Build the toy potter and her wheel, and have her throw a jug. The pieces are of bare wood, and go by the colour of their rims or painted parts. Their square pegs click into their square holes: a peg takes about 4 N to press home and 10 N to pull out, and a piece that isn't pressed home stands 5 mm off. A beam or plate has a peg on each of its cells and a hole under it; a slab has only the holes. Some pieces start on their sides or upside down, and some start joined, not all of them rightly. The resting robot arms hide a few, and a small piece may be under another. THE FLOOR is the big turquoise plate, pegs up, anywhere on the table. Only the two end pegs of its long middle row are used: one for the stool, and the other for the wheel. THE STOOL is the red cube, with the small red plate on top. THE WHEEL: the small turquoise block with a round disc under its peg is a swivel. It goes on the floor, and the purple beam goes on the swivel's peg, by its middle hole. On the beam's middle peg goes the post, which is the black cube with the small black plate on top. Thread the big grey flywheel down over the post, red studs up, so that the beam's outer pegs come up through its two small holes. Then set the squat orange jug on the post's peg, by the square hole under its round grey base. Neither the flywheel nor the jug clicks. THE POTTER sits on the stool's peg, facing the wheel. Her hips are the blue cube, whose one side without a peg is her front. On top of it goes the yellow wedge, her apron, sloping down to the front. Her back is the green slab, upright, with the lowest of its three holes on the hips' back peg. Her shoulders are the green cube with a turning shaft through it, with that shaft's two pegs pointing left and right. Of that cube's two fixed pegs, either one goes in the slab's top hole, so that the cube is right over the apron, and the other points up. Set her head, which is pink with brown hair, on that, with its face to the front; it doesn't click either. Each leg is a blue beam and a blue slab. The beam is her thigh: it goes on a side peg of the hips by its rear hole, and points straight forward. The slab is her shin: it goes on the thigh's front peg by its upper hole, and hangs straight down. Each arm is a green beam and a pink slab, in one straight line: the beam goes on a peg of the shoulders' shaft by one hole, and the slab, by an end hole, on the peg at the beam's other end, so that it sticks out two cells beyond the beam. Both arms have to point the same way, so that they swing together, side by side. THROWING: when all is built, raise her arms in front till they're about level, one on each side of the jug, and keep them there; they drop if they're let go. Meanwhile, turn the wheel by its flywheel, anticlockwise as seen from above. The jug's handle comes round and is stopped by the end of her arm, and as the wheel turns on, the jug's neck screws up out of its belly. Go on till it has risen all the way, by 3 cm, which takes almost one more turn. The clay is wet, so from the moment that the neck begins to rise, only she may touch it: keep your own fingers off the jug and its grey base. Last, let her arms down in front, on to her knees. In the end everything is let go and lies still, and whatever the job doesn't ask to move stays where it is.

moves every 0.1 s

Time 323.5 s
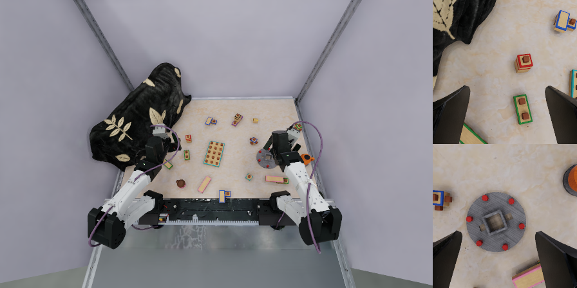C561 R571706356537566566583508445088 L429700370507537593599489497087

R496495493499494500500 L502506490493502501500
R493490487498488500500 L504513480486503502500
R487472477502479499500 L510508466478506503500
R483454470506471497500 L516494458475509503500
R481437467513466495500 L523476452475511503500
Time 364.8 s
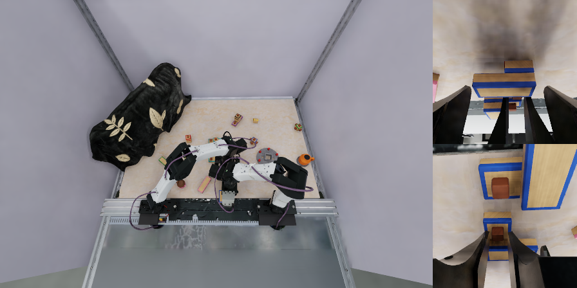C561 R505739320499600495400499506022 L502738329499599485600500493084

R501502503 L495504500
R501502503 L497503500
R501502503 L497502500
R501502503 L498501500
R501502503 L498501500
R501502503 L498501500
R501502503 L498501500
R501502503 L498501500
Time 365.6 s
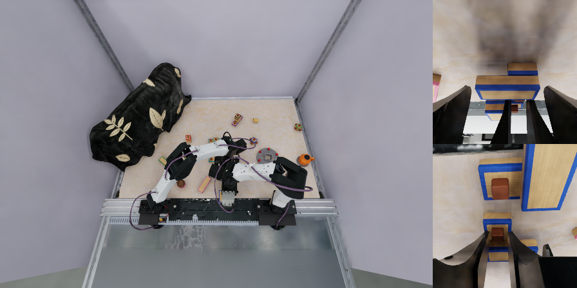C561 R505739320499600495400499506022 L501738329498599485600501493084

R501501502 L498501500
R501501502 L498501500
R501501502
R501501502
R501501502
R500501502
R501501502
R501501503502500499500 L501500501501500499485
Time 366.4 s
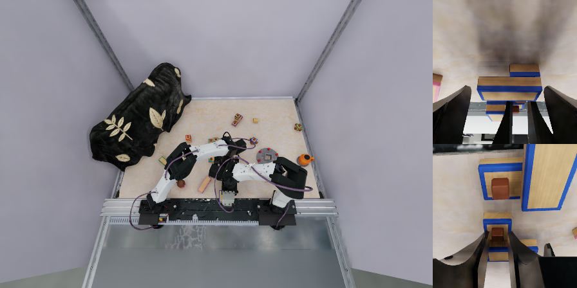C561 R505739320499600495400500506022 L501739329497599485600502494082

R502501505503500499500 L502500502501500499485
R501501505503500499500 L502500502501500499489
R501501504 L503499503
R502502503502500499495 L503498503501500499460
R502503503501500498495 L503499503501500499460
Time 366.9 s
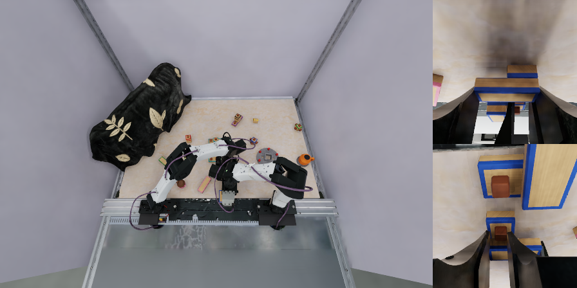C561 R505739321499600497400499506020 L501739329497599485600502494063

R505508499499500497500 L503498503501500499460
R509513494497500495500 L503499503501500499460
R511518491495500494500 L503498503501500499460
R514523488494500493500 L503498503
R517528486492500492482 L503498503
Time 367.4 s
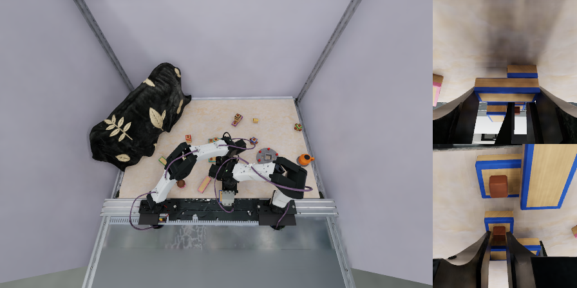C561 R504740321499600497400499505016 L501739329497599485600502494063

R520532482490499491482 L503498503
R524537479488499489486 L503498503
R525539475487499489488 L503498503
R525538476487499489488 L506490502501500496490
R525538476487499489488 L508481501500500494490
R525537476487499489490 L510474501500500492490
R525537476487499489490 L512467500500500490490
R525537476487499489490 L514462500500500489490
R525537476487499489490 L516456500500500487490
R525537476487499489490 L517452499499500486490
R525537476487499489490 L518448499499500485490
R525537476487499489490 L519446499499500484490
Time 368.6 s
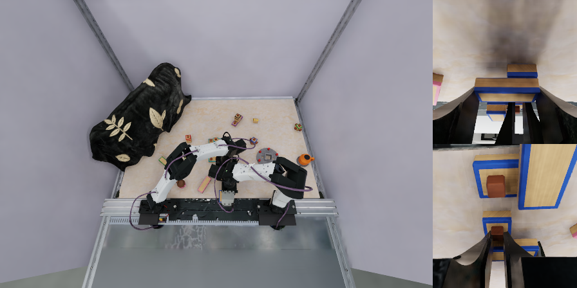C561 R504740321498600497400498505013 L501737329498599484600501494063

R525537476487499489490 L520444498499499483490
R525537476487499489490 L518455498500500485490
R525537476487499489490 L511470495499501490490
R525537476487499489490 L507480495499501493490
R525537476487499489490 L506482495499501494490
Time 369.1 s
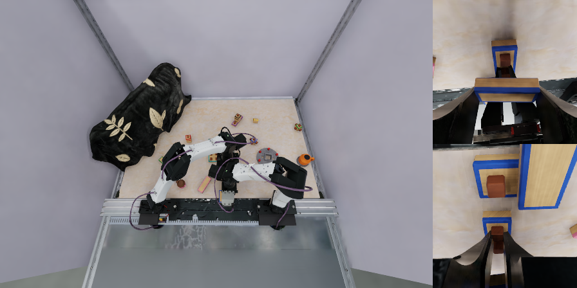C561 R504740321498600497400498505013 L504729330507599485600492495063

R525537476487499489490 L502487497500501497490
R525537476487499489490 L499490499500501500490
R524537476487499489490 L497493500500501502490
R525537476487499489490 L497493500
R525537476487499489490 L497497501501501503490
R525537476487499489490 L495501501500501504490
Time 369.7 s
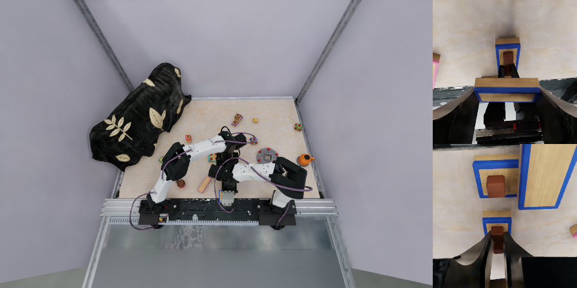C561 R504740321498600497400498505013 L503728330505599485600495495063

R525537476487499489490 L495503502501501505490
R525537476487499489490 L494504502500501505490
R525537476487499489490 L494504502501501505490
R525537476487499489490 L496501501500501503490
R525537476487499489490 L498499500
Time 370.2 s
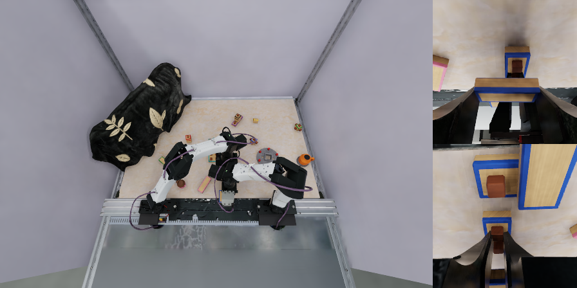C561 R504740321498600497400498505013 L501731331499599486600500495063

R525537476487499489490 L500497499
R525537476487499489490 L501496499
R525537476487499489490 L501496499
R525537476487499489490 L501496499
R524537476487499489490 L501496499
R525537476487499489490 L501496499
R525537476487499489490 L501497499
R525537476487499489490 L500498498
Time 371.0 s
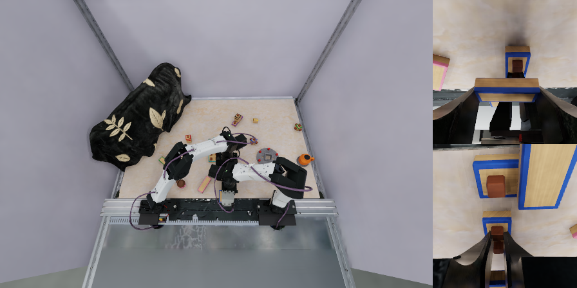C561 R504740321498600497400498505013 L501730331498599486600501495063

R525537476487499489490 L500498498
R525537476487499489490 L500498498
R525537476487499489490 L500498499
R525537476487499489490 L500498499
R525537476487499489490 L500498498
R525537476487499489490 L501498499
R525537476487499489490 L501498499
R525537476487499489490 L501498499
R525537476487499489490 L501498499
R525537476487499489490 L501498499
R525537476487499489490 L501498499
R525537476487499489490 L501498499
R524537476487499489490
R525537476487499489490
R525537476487499489490
R525537476487499489490
R522534478488499490490
R520530480489500491490
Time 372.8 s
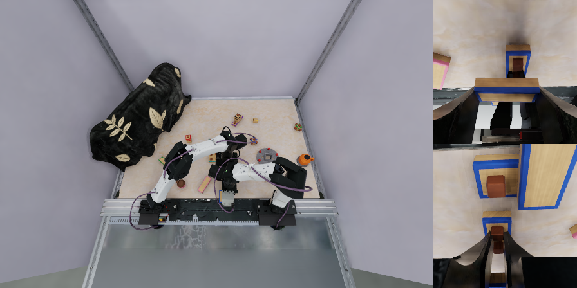C561 R504740321498600497400498505013 L501730331498599486600501494063

R515522486492500494490
R509513491495500496490
R505508495497500498490 L503502499
R503504498498500498490 L505503499
R504505497498500498515 L508505498
R503504498499500498515 L510506497501499499490
R503504498499500499514 L513507495
R506503496499500497500 L516507494501499498490
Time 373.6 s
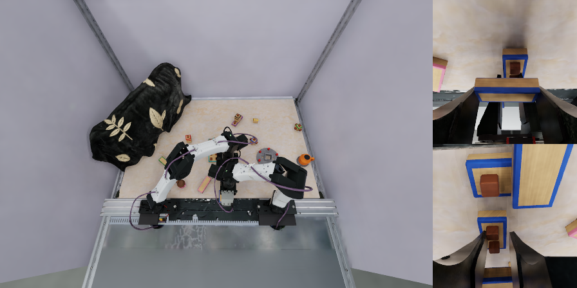C561 R503739321496600498400496505026 L503731331498599486600501494063

R512497491498501495500 L519508494501499497490
R517492485497502493500 L520508495502498497490
R524482478496503492500 L517506496501498497490
R526472470495504493500 L516504497501498496490
R532461465493508496527 L513502497501498497490
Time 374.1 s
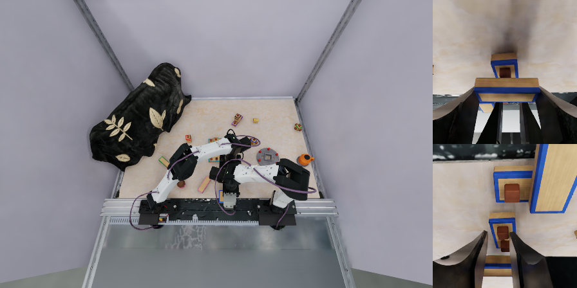C561 R507737317502600495400502505026 L506734330498599487600501494063

R539454461490513497527 L510501498501498497490
R550450457486518498519 L509501497501498497490
R558449453483520497500 L509501497501498498490
R557451457482522498500 L508501497
R554453462482522499500 L507501496
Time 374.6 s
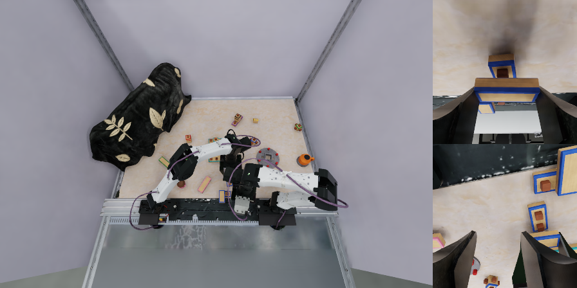C561 R521719305496599486402499521053 L507734330499599487600500494063

R543461482484526501500 L507501497
R531466499486529504500 L507501497
R523473515488533505500 L507501497
R517477523490533506500 L507501497
R514477529491534508500 L507501497
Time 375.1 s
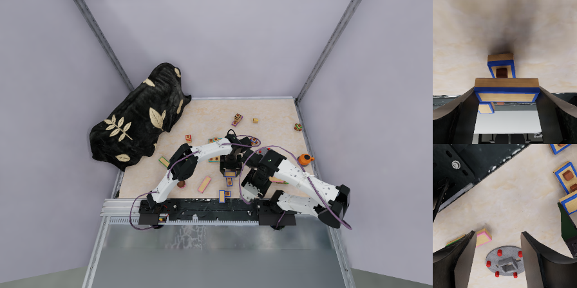C561 R535709308484596477419500559053 L507734330499599487600500495063

R513476532492534510500 L506501498
R506482520494522508500 L504501499
R499487507496510507500 L502501500
R493491495497499505500 L501501501
R493492494497498504500
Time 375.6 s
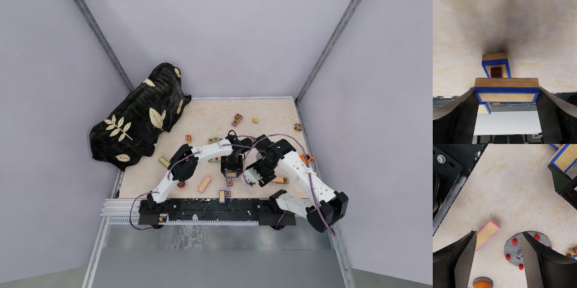C561 R540705317472594480442500581053 L509734329501599488600499496063

R493492495498498504500
R493492496499499504500
R493492497499499504500
R494492497499499504500
R494492497499499504500
R494492497499499504500
R494492497499499503500
R494493498499499503500
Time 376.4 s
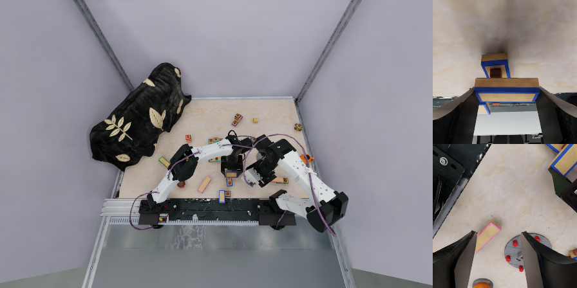C561 R540705316471593479441500581053 L509734330501599488600499496063

R494493498499499503500
R495495498
R496495498
R496495498
R496495498
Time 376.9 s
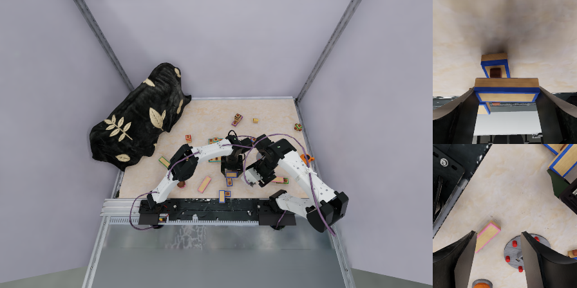C561 R540704316470593478441500581053 L509734329501599488600499496063

R496495498
R496495499
R496495499
R496496499
R497497499
R497498499
R497498499
R497498499
R504491515498514504500
R511485532497529507500
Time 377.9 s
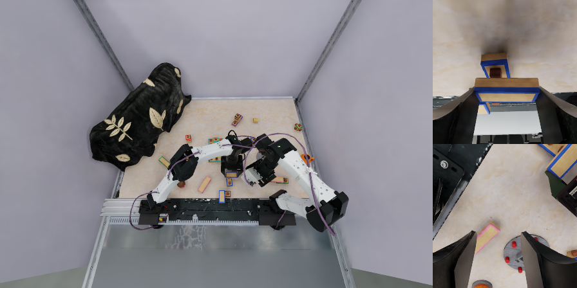C561 R539703316469593478441500581053 L509734329501599488600498496063

R519479549497543510500
R522478556497549511500
R523478557498550512500
R525477561499552512500
R524483567501551509500
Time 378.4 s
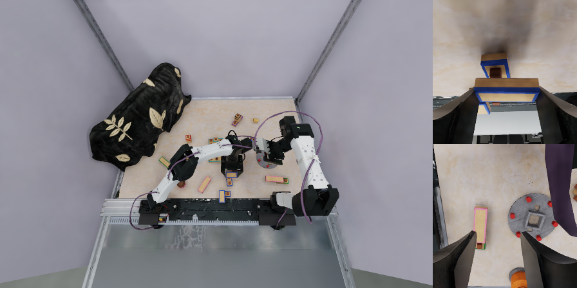C561 R550696336452588500499499600053 L509734329501599488600498496063

R523488572502551506500
R516502577500548500500
R511512582499546496500
R508521586498545493500
R506526587498544491500
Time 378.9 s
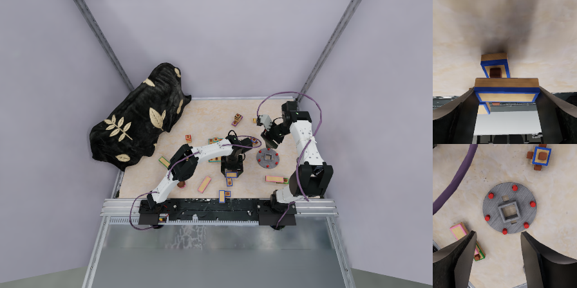C561 R556700363460589520554505584053 L509734329501599488600498496063

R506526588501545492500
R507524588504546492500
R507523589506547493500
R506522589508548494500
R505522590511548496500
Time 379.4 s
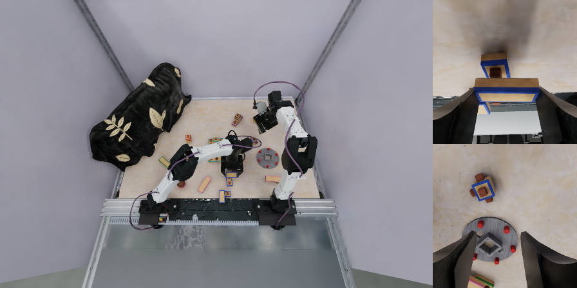C561 R556713391480593530587503550053 L509734329501599488600498496063

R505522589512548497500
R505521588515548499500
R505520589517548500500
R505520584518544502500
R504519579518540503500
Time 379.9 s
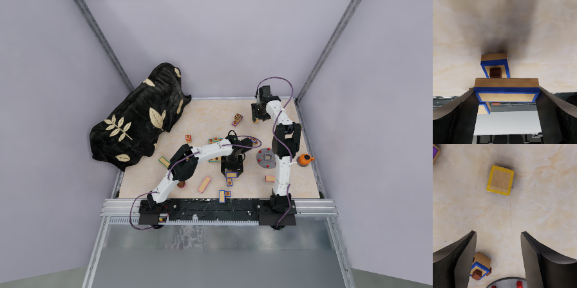C561 R555726419498591542600500504053 L509734329501599488600498496063

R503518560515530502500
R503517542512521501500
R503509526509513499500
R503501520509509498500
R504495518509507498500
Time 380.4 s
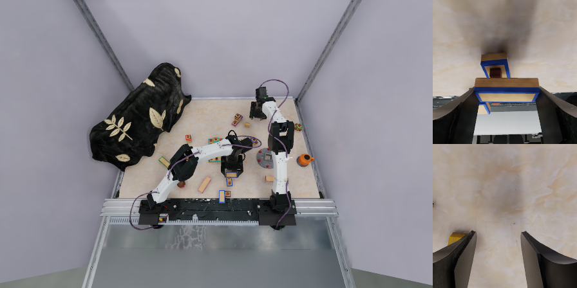C561 R555735428504589546599503486053 L509734329501599488600498496063

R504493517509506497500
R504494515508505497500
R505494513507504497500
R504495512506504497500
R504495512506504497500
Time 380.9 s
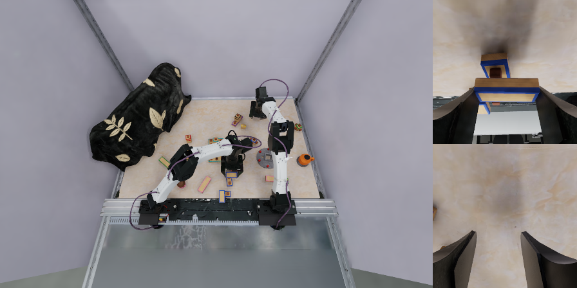C561 R555735429504588547599503485053 L509734329501599488600498496063

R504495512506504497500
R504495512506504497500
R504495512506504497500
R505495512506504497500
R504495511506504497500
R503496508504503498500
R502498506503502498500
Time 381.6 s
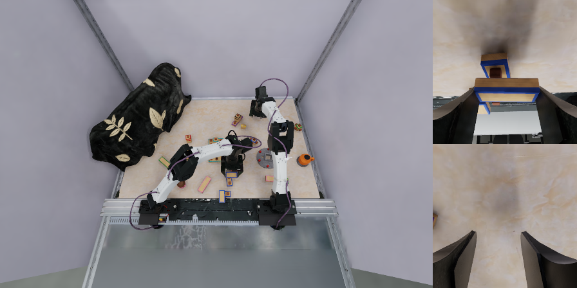C561 R556734431507586550599502483053 L509734329501599488600499496063

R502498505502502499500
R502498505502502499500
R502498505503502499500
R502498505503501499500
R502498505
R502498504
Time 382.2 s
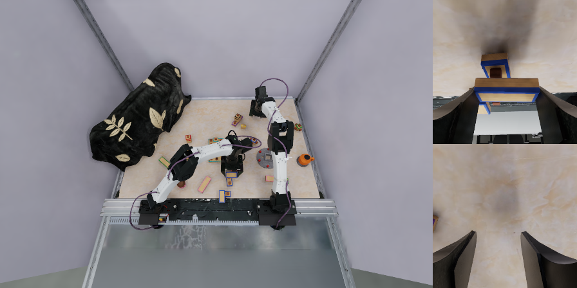C561 R556734431507586551598502483053 L509734329501599488600499496063

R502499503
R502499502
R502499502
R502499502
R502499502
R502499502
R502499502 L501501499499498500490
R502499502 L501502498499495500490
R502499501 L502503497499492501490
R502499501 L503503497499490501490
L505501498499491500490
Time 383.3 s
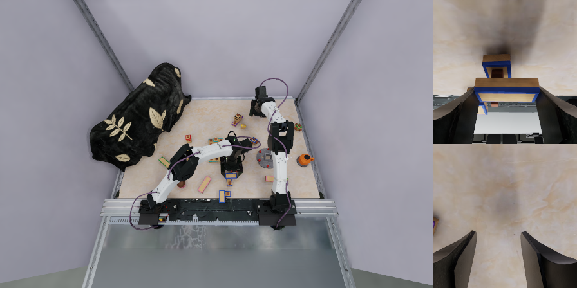C561 R556734432508585552598502482053 L508735329500599487600501502063

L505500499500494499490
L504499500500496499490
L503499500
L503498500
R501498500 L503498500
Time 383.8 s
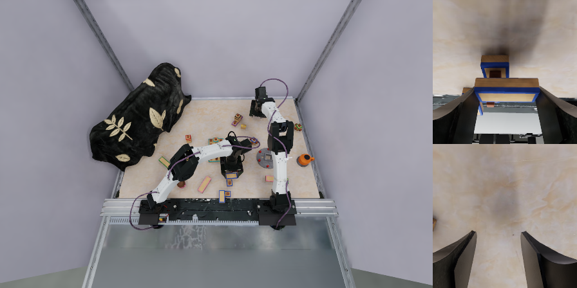C561 R556734432508585551598501482053 L509736329500599487600501506063

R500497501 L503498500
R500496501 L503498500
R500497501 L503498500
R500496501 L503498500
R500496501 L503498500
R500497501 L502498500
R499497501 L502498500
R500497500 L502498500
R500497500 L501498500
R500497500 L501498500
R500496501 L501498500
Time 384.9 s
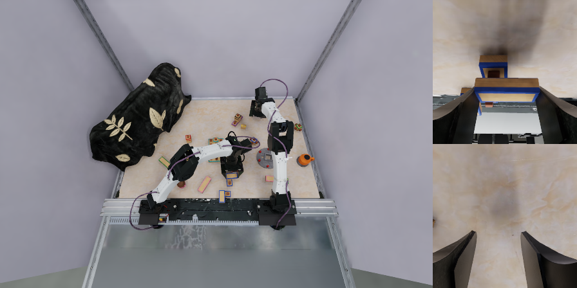C561 R556735432508585551598501482053 L509736329501599486600500506063

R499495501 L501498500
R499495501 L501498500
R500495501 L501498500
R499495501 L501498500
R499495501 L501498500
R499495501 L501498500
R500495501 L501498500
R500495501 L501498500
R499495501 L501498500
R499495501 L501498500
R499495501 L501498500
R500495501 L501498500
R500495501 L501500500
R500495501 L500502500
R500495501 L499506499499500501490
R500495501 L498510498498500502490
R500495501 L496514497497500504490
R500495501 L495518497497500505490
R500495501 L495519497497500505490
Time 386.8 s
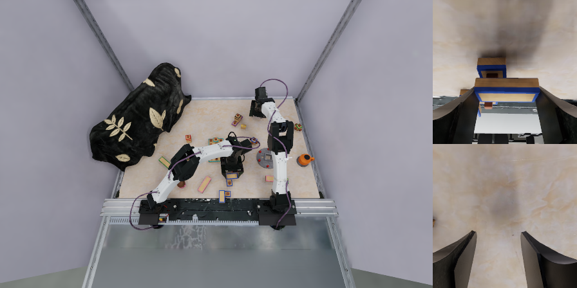C561 R556735432508585551598501482053 L509737328500599485600501506063

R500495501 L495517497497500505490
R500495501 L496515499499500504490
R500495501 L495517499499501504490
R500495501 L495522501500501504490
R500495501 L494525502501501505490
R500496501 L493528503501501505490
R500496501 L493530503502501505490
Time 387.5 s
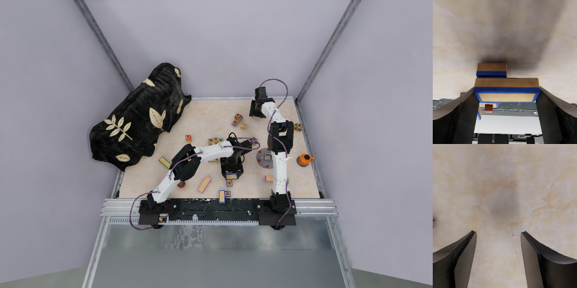C561 R556735432508585551598501482053 L509739328499599485600502506063

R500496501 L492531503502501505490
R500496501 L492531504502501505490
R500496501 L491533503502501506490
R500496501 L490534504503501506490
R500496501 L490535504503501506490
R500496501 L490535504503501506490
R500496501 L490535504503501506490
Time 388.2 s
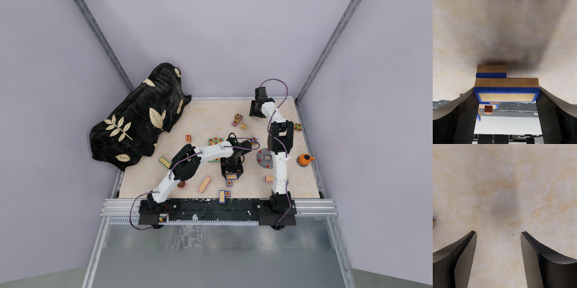C561 R556735432508585551598501482053 L509739328499599485600502506063

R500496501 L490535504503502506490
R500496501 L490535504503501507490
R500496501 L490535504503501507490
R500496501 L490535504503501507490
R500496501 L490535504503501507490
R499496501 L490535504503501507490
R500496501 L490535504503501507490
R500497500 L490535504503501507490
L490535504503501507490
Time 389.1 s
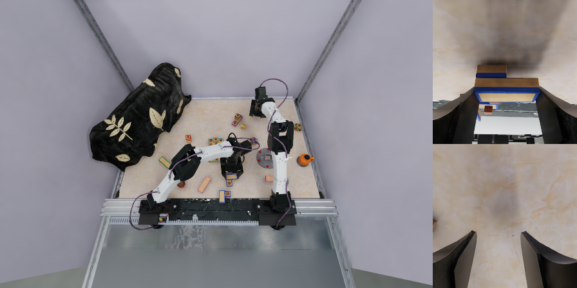C561 R556734432508585552598501482053 L509739328500599485600501507063

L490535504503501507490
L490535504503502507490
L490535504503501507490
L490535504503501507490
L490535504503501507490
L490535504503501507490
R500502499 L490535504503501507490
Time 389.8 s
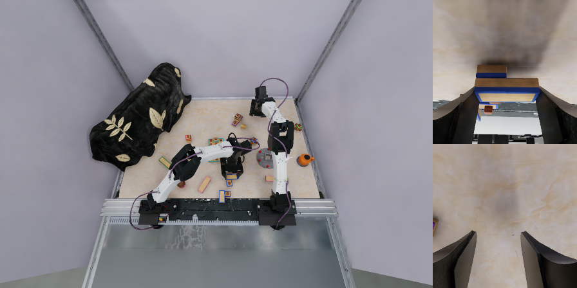C561 R556733432508585552598501482053 L509739328500599485600501507063

R500503499 L490535504503502507490
R500502499 L490535504503502507490
R500502499 L490535504503501507490
R500502499 L490535504503501507490
R500502499 L490535504503502507490
R500502499 L490535504503501507490
R500502499 L490535504503501507490
R500502499 L492528503502501505490
R500503499 L494520502502501504490
R500502499 L497511501501500502517
R500502499 L499502500500500500517
R500502499 L499501500500500500517
R500502499 L498500499
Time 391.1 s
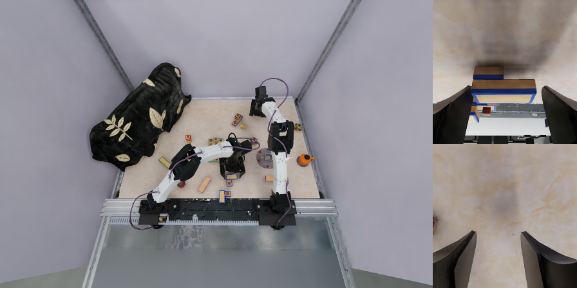C561 R556733432508585552598501482053 L510739329501599486600500507079

R500502499 L495495498500500503500
R500502499 L492490497499500504500
R499500497499505499500 L494480498500500502500
R498497495499509498500 L498470500501501500500
R487485494501517496500 L496463505504502495500
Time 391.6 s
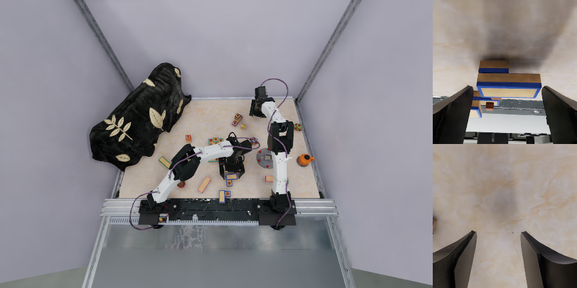C561 R556733431511585551597501478053 L509737328499599485600502507079

R476472496505523494500 L493458509506504491500
R460460501512528494500 L477457512510505487500
R450458505517531494500 L464461516513507485500
R446475505519531496500 L447467519517508484500
R448493505520530498500 L441469524520509484500
